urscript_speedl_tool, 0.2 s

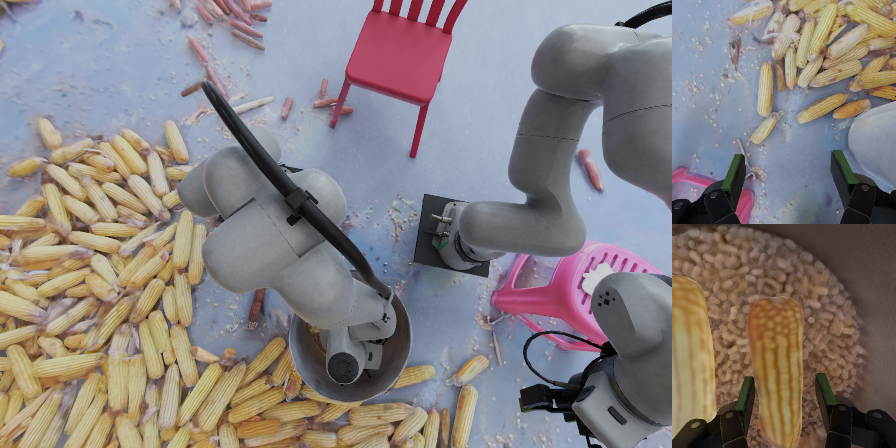R 56 1066 -151, 12 99 5, 60 -3 -80, 58. L 389 642 -221, -10 89 -44, -98 -1 20, 78. Camera 1145, 0 98 20, 100 0 0

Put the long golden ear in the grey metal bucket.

speedl(in_tool([0.015, -0.005, -0.149, 0.00, 0.00, 0.00]), a=5) # right
rq_move(91) # right
speedl(in_tool([0.000, 0.000, 0.000, 0.00, 0.00, 0.00]), a=5) # left
rq_move(37) # left
